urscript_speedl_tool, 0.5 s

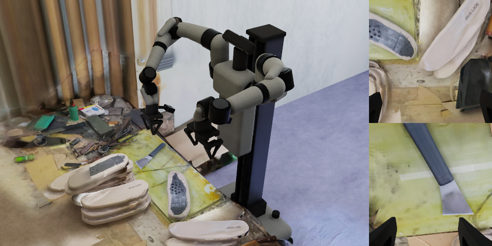R -150 1125 1588, -7 99 -12, 51 -7 -85, 52. L 65 902 1161, 5 100 3, 57 -1 -82, 89. Base. Camera 1250, 0 56 83, 100 0 0

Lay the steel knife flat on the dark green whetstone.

speedl(in_tool([0.006, 0.009, 0.035, 0.01, -0.05, -0.53]), a=5) # right
rq_move(103) # right
speedl(in_tool([0.000, 0.000, 0.000, 0.00, 0.00, 0.00]), a=5) # left
rq_move(2) # left
set_base([0.000, 0.000, 0.000])
